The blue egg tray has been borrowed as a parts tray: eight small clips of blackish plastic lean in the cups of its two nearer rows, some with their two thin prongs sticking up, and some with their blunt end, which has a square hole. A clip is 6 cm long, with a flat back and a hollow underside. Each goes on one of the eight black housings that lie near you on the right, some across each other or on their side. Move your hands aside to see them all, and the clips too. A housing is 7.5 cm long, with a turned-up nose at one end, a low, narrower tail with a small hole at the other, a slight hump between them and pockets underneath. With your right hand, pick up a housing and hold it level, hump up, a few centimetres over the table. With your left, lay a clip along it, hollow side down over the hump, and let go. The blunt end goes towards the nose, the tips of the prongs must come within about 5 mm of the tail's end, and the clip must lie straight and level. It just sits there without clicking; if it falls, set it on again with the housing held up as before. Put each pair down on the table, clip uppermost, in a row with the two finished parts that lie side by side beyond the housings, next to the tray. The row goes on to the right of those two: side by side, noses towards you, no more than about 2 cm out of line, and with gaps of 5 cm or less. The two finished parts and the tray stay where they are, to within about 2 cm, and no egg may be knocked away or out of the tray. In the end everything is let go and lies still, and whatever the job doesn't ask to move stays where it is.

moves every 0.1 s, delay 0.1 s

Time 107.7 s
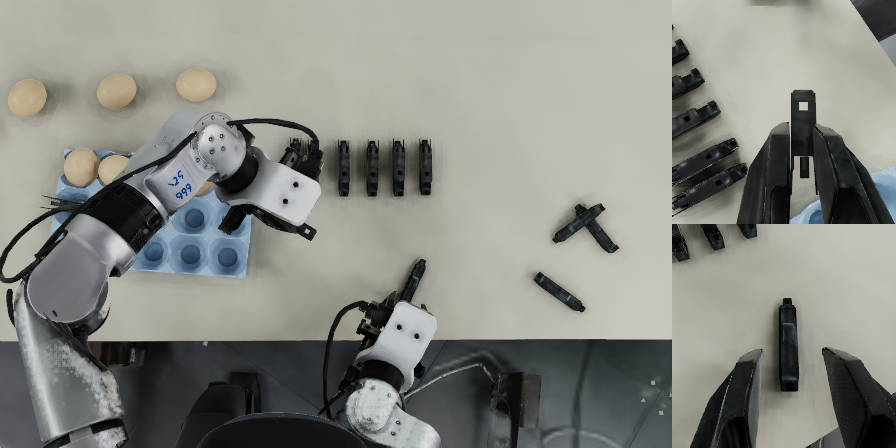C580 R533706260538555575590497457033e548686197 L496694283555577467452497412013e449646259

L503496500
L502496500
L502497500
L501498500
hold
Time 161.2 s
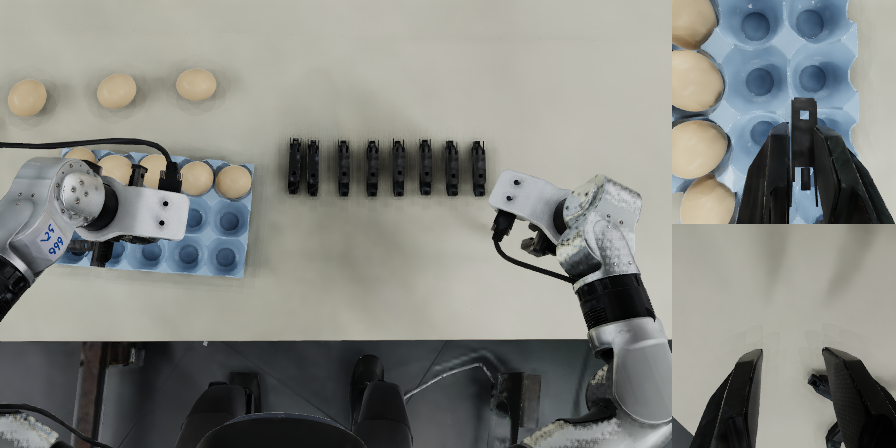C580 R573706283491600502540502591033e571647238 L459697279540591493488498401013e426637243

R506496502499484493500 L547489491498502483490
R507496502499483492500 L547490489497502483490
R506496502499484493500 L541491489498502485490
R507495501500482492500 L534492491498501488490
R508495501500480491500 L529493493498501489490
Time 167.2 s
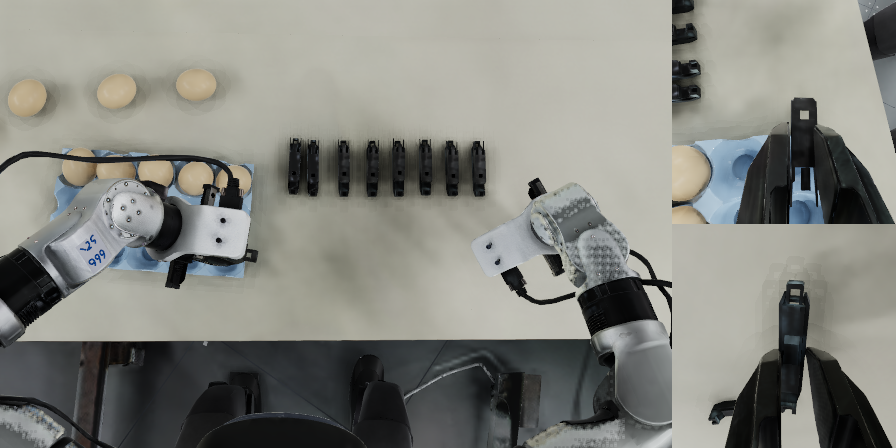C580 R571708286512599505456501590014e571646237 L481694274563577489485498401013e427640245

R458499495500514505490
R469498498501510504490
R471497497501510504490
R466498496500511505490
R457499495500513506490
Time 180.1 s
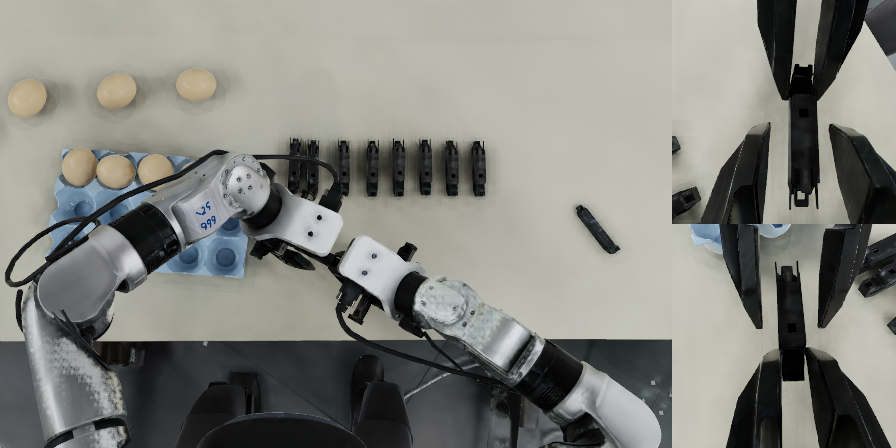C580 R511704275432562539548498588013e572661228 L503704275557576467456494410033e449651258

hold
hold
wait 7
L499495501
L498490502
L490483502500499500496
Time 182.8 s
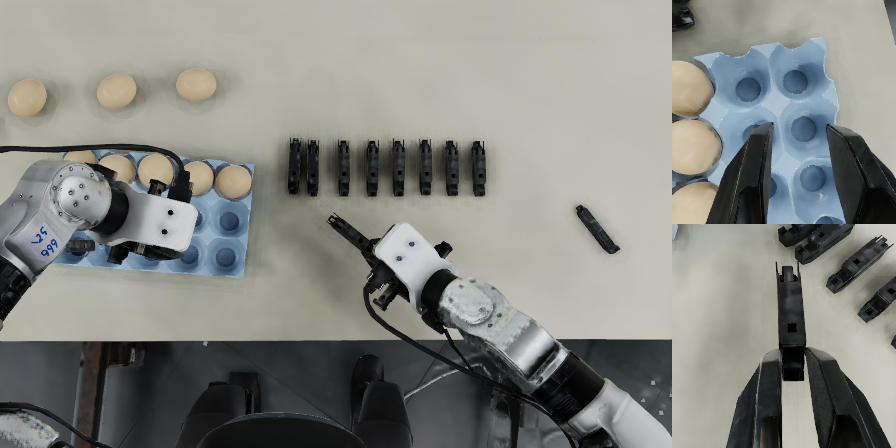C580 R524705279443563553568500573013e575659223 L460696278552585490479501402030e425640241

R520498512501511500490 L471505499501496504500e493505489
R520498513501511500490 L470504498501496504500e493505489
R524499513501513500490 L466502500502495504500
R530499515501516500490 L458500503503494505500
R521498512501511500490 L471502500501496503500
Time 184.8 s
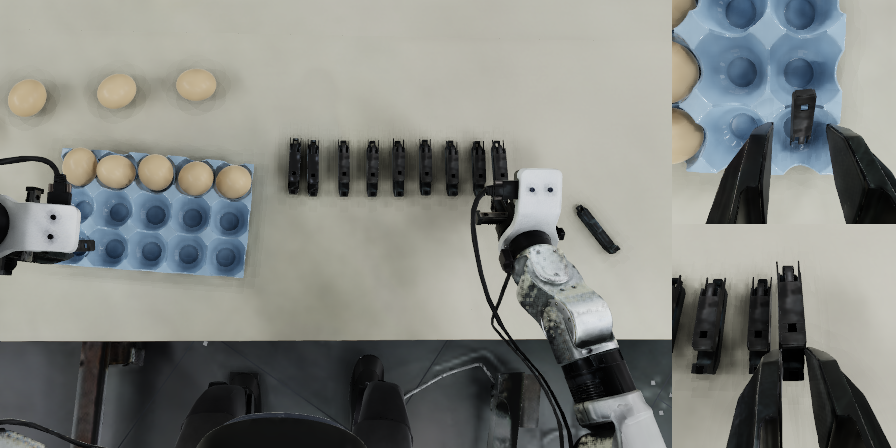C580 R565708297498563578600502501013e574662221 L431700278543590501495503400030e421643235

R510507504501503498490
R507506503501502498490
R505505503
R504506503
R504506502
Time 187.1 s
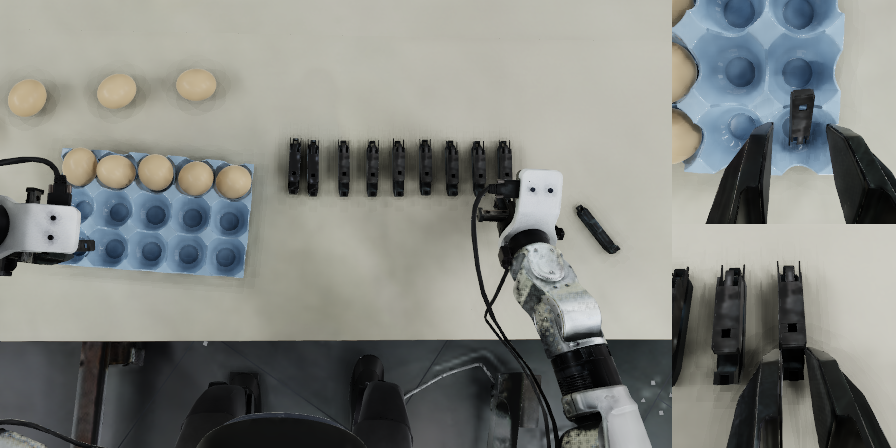C580 R567713298501562579600500498013e572665222 L431701278543590501495503400026e421643235

L494507501504498499495
L494509502505497499500
L496509503503498499500
L498509502
L500508502
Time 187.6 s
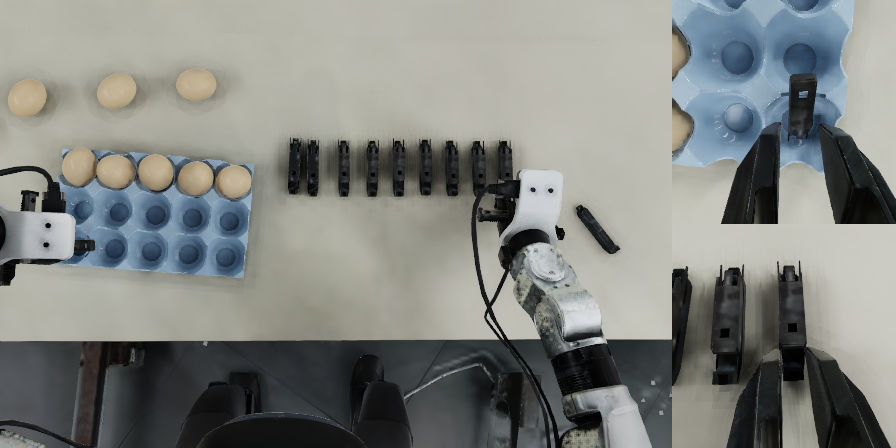C580 R567713298501562579600500498013e572665222 L429704278544590506498507400022e420645235

L500508501
L500506501
L500504501
L500502501
hold
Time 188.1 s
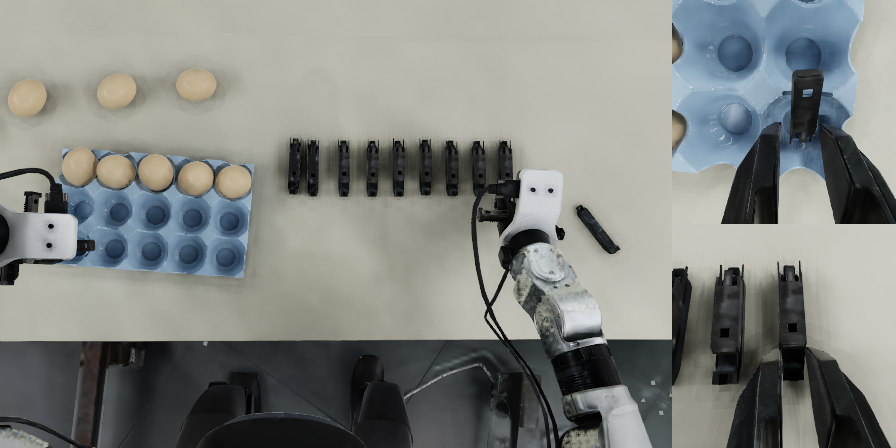C580 R567713298501562579600500498013e572665222 L429707278544590506498508400022e421646236

L500501500500500500479
L500501500500500500479
L500501500500500500488
L500501500500500500488
L500501500500500500488
hold
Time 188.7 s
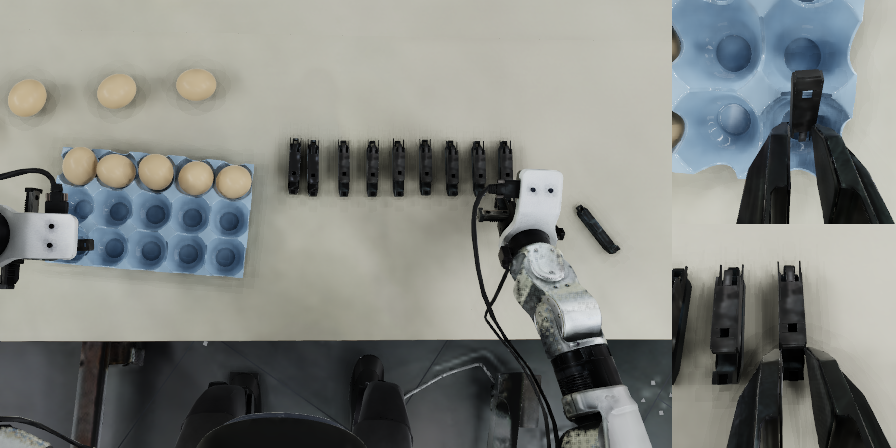C580 R567713298501562579600500498013e572665222 L429707278544590506498508400013e421646236

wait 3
L500496500
L500491500
L501481500
L501472500
L501468500
L502467499500499500490
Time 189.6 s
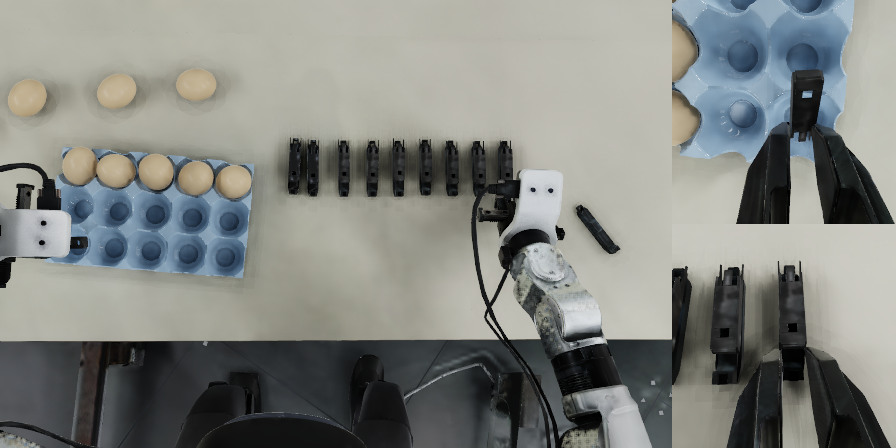C580 R567713298501562579600500498013e572665222 L428699278544590506499508400013e420642233

L504477496500497505490
L506488492499495509490
L508503486497494514490
L507512482496492517490
L507516480495491520490
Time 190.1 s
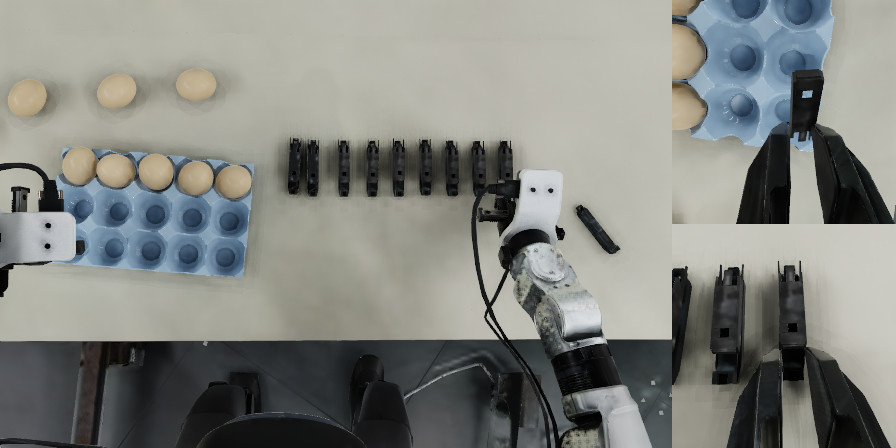C580 R567713298501562579600500498013e572665222 L430695274533594507505506400013e418636228

L506517481495490521490
L505516481495490521490
L505515481495491521490
L505515482495491520490
L503514483495491519490
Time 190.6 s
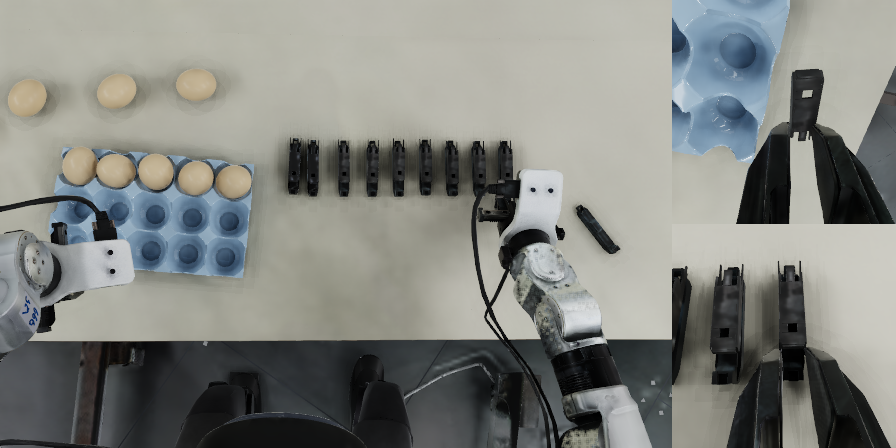C580 R567713298501562579600500498013e572665222 L433703264501600500521500402013e419636229

L500508489497494514490
L499508492498496510490
L499510495498497507490
L501511495498498506490
L500506497499498504490
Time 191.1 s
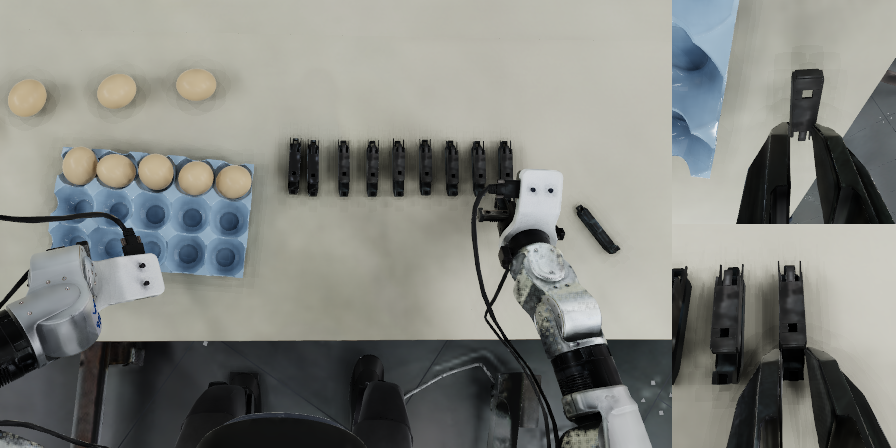C580 R567713298501562579600500498013e572665222 L434708259486599494527498404013e421640236

L499505500
L500506501
L501507502
L501504503
L501502503
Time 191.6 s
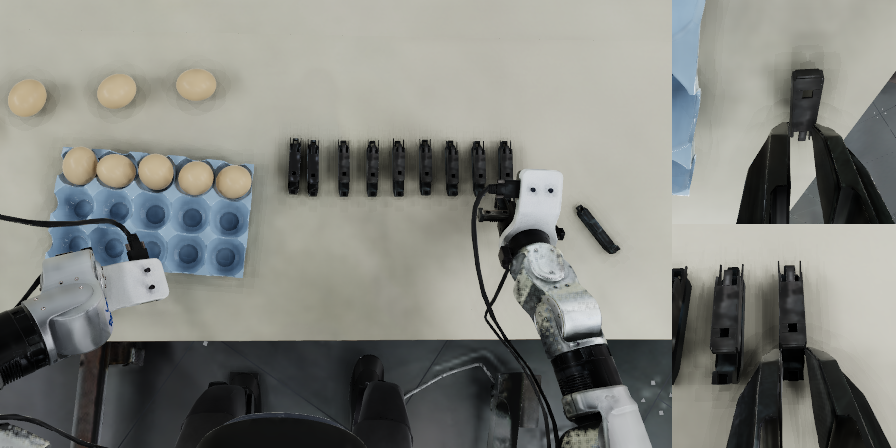C580 R567713298501562579600500498013e572665222 L434710258484598492530497405013e422642237

L501503503
L501503503
L501502502
L501501502502502500514
L501501502502502500514
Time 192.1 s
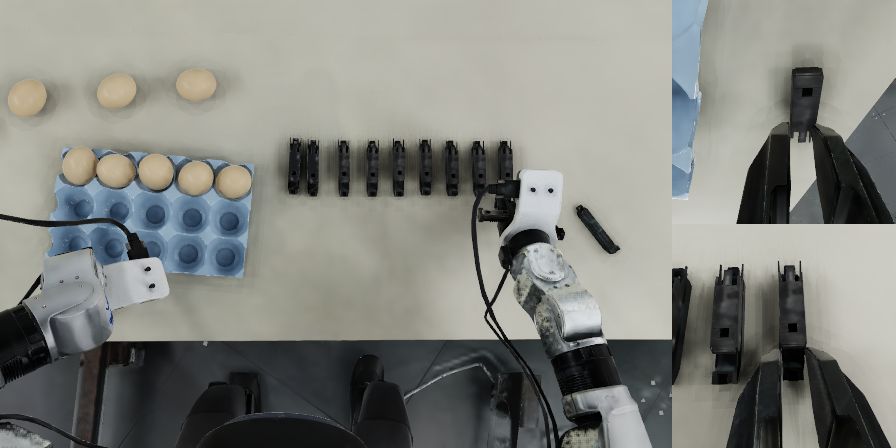C580 R567713298501562579600500498013e572665222 L434711258484598493530498405014e422643237

L501500501501501500510
L501499502
L501499502
L501500502
hold
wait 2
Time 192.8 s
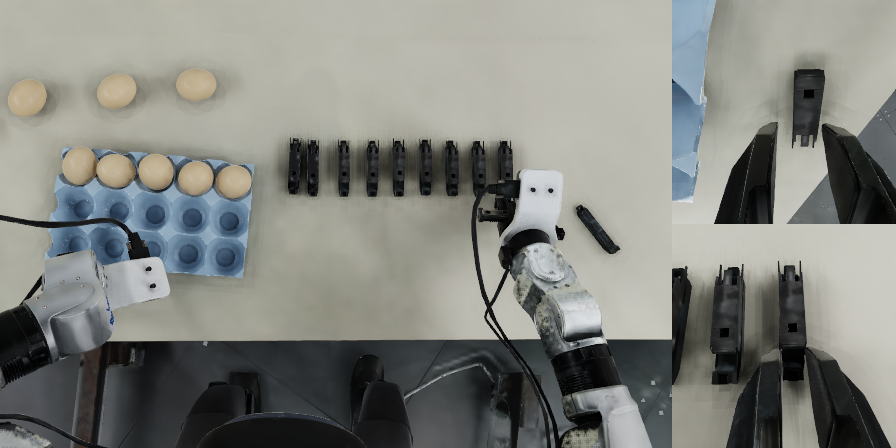C580 R567713298501562579600500498013e572665222 L434711259484599494529499404025e422643237

L500500500501501497505
L501500500502500494505
L502499500504500488500
L504499500505500483500
L505498501506501479500
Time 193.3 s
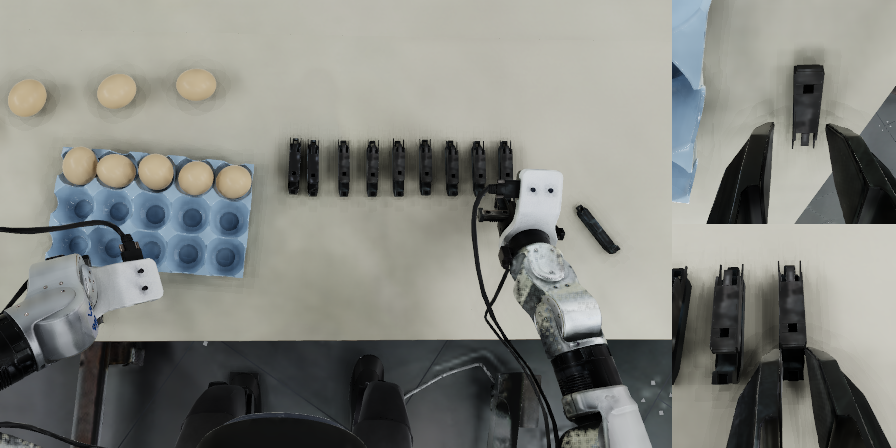C580 R567713298501562579600500498013e572665222 L433711258495600497529499404030e420641232

L507498503507501476500
L508498504507501475500
L508497504508500475500
L507497504508500476500
L505496503508499476500
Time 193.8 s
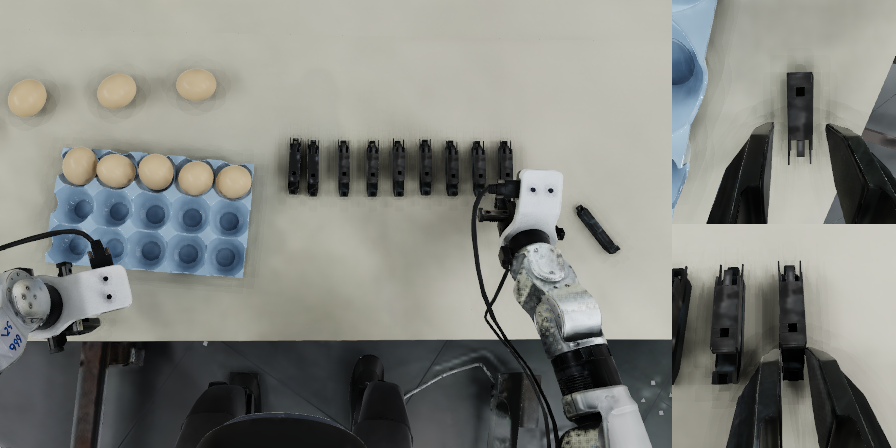C580 R567713298501562579600500498013e572665222 L435712258526596505527498404030e417637224

L504496503508499476500
L502495503507499476500
L501495503507499477500
L501495503507498478500
L498495503506497483500
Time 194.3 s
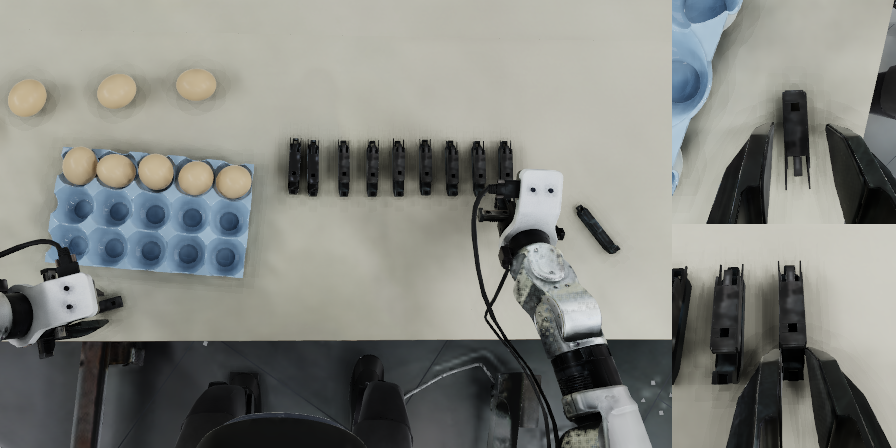C580 R567713298501562579600500498013e572665222 L438712259558580512526496403030e417640223

L497495504505497488500
L496495504504498494500
L496497502502498498500
L496499501
L496500500
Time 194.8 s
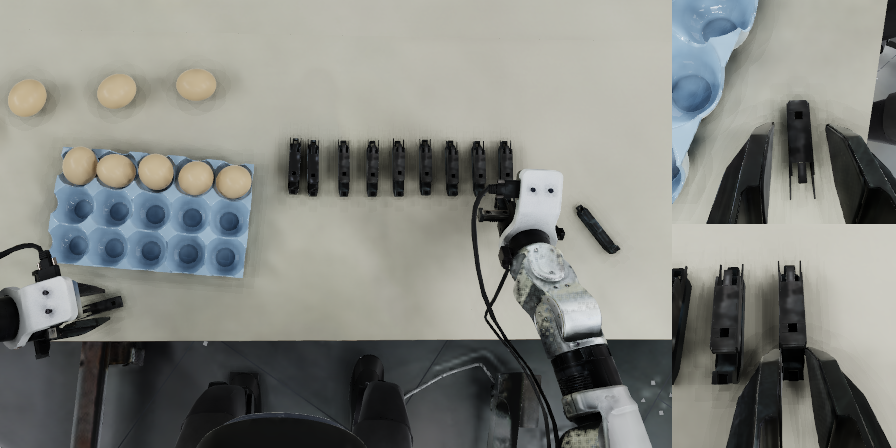C580 R567713298501562579600500498013e572665222 L439711259569571517526498403030e417644224

L496500500
L496500500
L497500500
L497500500
hold
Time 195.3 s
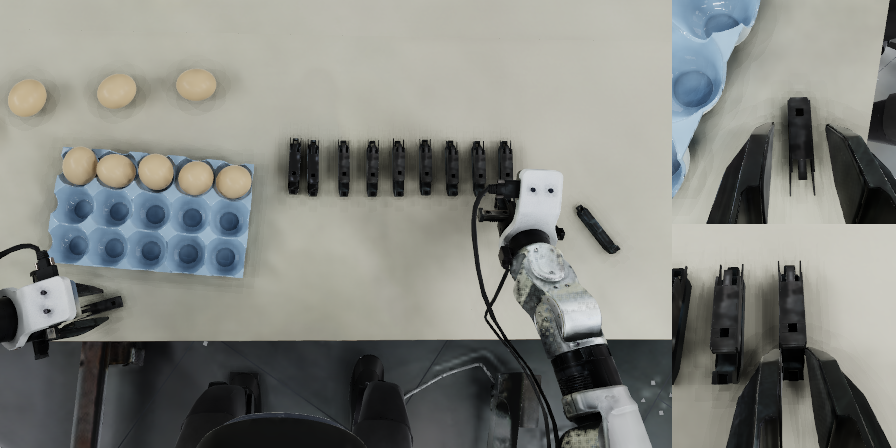C580 R567713298501562579600500498013e572665222 L438711259569571518527498404030e417644224

hold
hold
hold
L498501500500499500495
L497502499500498500495
L496504500
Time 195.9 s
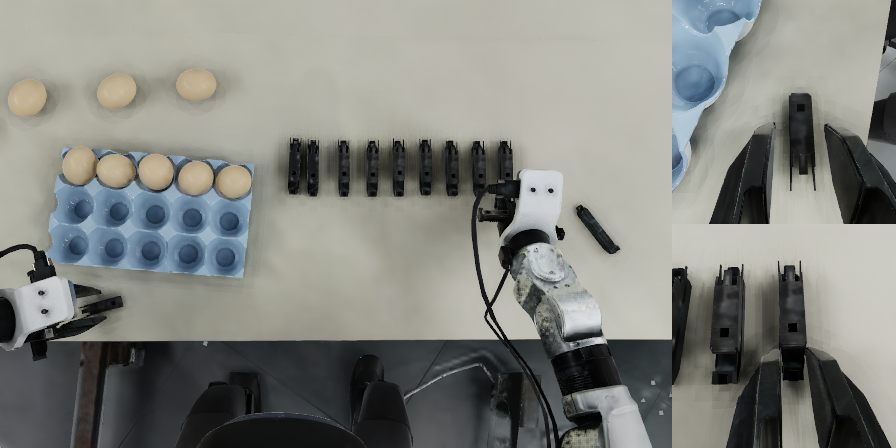C580 R567713298501562579600500498013e572665222 L437712259568571518528498404026e417644224

L498507500501498499500
L499506501
L500504501
L500502502
L501502501
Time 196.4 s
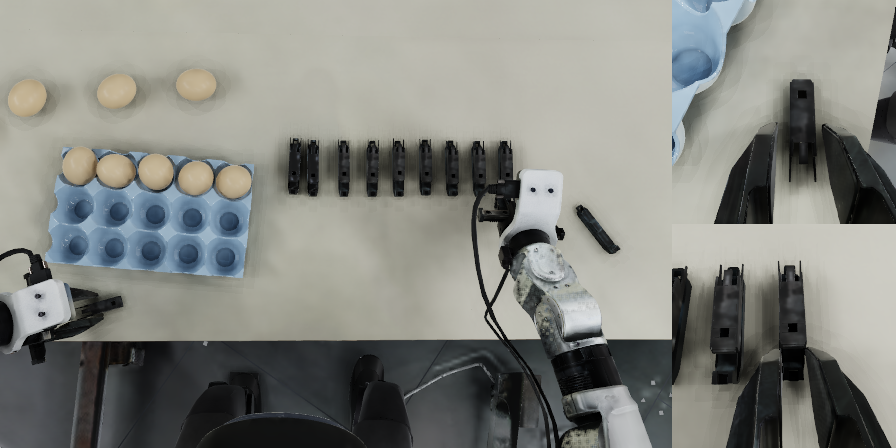C580 R567713298501562579600500498013e572665222 L436713259568570520530498405025e417646224

L501501500500500500475
L502501500500500500475
L502501500500500500488
L501501499499501500488
L501501499499501500488
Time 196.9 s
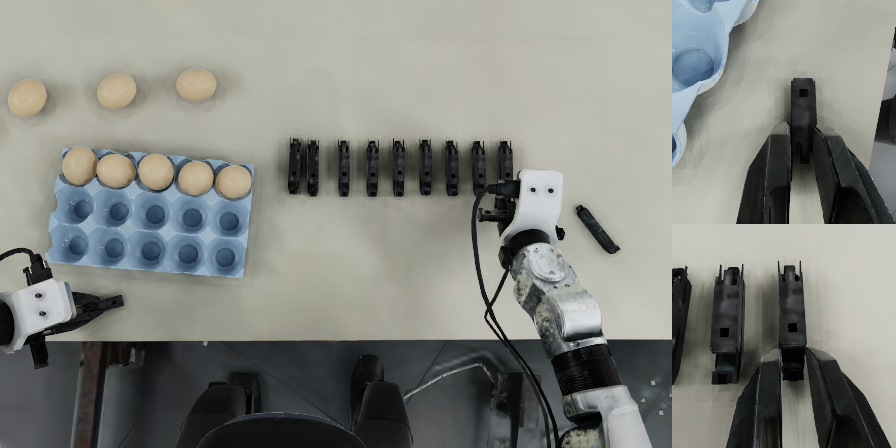C580 R567713298501562579600500498013e572665222 L436714259568570521530499405013e417646224

hold
hold
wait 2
L500496500
L500492500
L501482500
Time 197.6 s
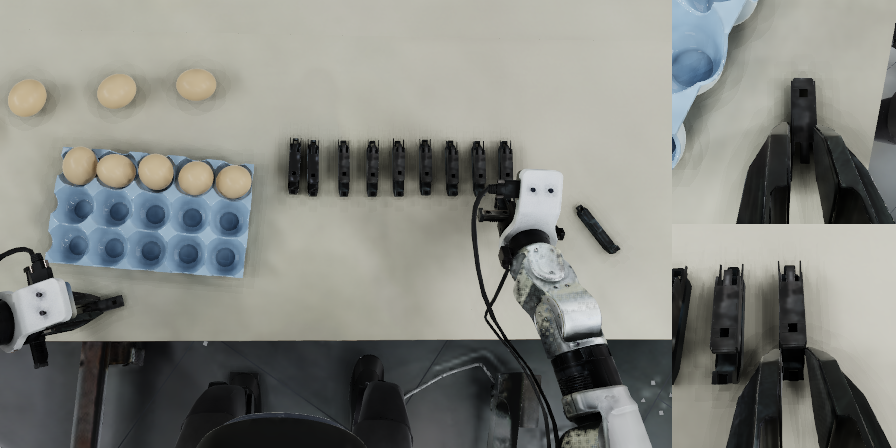C580 R567713298501562579600500498013e572665222 L436713259568571520530498405013e417644224

L502474502
L513472506501506500490
L523476510500510499490
L531483513500515499490
L534487515500516500490
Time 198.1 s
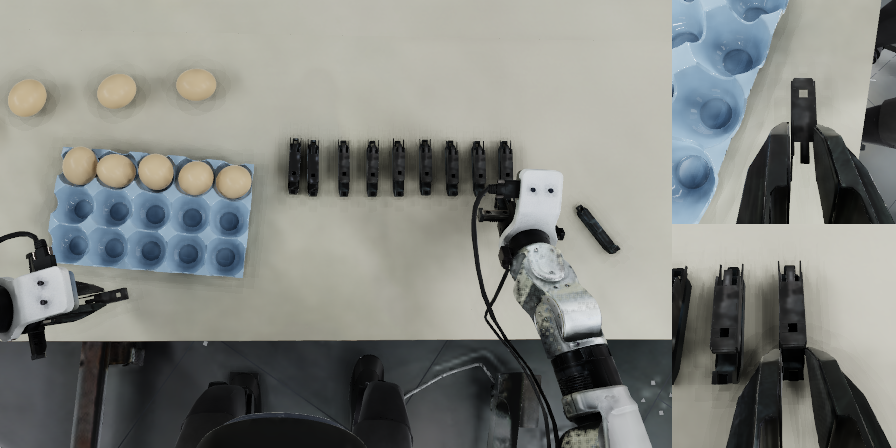C580 R567713298501562579600500498013e572665222 L441704262569571515523498403013e417640223

L529491513500514500490
L529492513500514500490
L531491515500516500490
L528490515501514500490
L527490516501514500490
